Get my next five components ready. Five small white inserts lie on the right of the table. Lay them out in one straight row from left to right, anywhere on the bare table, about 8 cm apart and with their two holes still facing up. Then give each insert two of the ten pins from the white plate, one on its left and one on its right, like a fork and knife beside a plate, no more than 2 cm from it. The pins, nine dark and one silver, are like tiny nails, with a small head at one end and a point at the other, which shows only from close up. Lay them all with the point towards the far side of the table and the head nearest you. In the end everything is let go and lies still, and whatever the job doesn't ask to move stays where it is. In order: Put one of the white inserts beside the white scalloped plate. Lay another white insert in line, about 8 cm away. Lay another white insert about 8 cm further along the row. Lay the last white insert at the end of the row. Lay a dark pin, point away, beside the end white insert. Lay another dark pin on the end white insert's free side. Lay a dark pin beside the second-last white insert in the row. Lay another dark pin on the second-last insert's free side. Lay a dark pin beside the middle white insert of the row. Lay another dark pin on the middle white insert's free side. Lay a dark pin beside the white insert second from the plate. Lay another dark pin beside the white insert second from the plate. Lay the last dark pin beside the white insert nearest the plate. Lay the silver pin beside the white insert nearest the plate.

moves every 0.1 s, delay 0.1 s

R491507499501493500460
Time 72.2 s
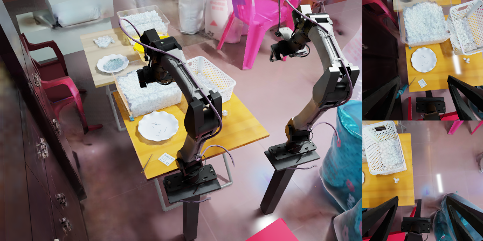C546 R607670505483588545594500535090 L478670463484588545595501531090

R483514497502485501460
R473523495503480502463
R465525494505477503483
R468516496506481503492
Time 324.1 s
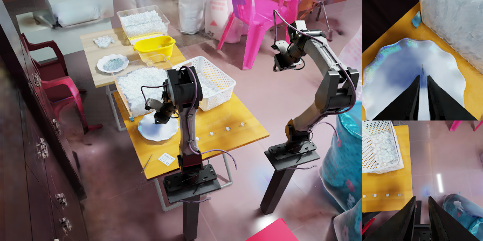C546 R606685505483588545594500535023 L471742480453586519536500593013

L493496502500500503500
L496497503
L498497503
L499498503
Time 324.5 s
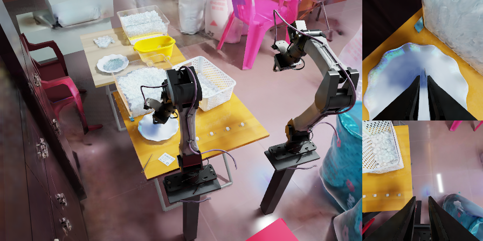C546 R606685505483588545594500535023 L469742480450585518536502593013

L500498503
L500499503
hold
hold
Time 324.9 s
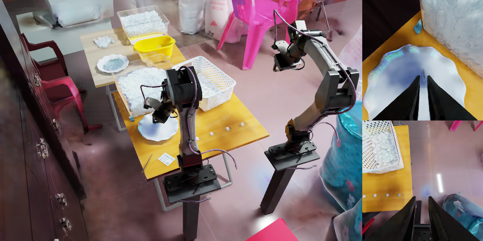C546 R606685505483588545594500535023 L469741481450584518536501593013

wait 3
L501505500
L501510500501501500500
L501513500
L502515498500502500500
L502513496
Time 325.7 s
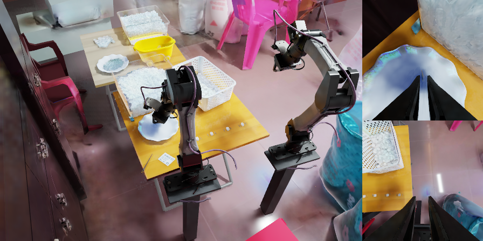C546 R606685505483588545594500535023 L469743482449584520536500593013

L502511496
L502507496
L502506495
L503506494
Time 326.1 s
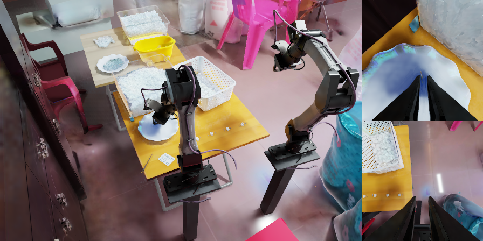C546 R606685505483588545594500535023 L469745482449584520537500593013

L503506493
L503506493
L503505494
L502502497499501499495
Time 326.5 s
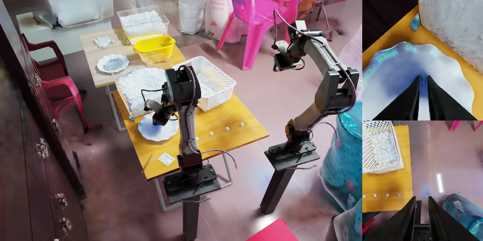C546 R606685505483588545594500535023 L469745481449584520537500593013

L502503497499501499495
L503502498500501498495
L503503498500501498495
L503502499
